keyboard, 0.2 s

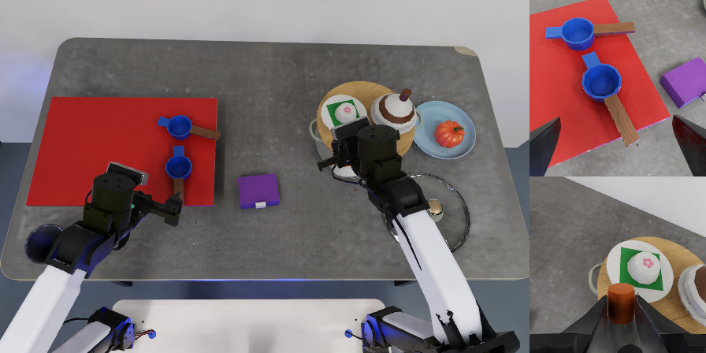R 197 713 394, -11 60 79, 93 -22 30, 20. L -201 752 281, 24 71 66, 94 0 -34, 87. Camera 993, 3 92 38, 100 -3 0

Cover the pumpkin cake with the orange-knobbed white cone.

R> d4 r12 w16 i7 e1 j4 x13
